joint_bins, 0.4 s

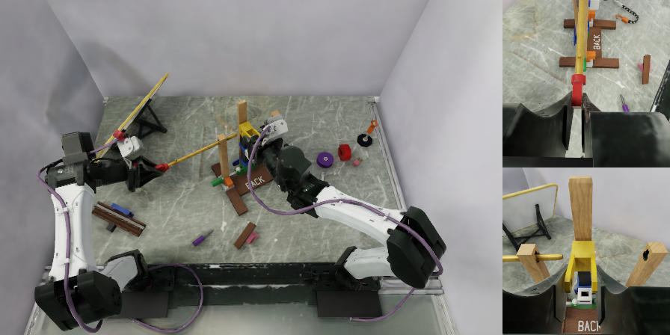R joints 47 75 46 31 19 1, 331 -26 282, 88 47 2, 48 -88 -1, 30. L joints 16 60 61 -61 66 58, 233 225 260, 45 -82 -34, -87 -49 1, 10. Camera -180 -11 963, 51 -2 -86, -1 -100 1

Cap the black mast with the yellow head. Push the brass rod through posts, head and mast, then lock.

128 127 130 124 127 129 0 129 129 129 124 130 133 0
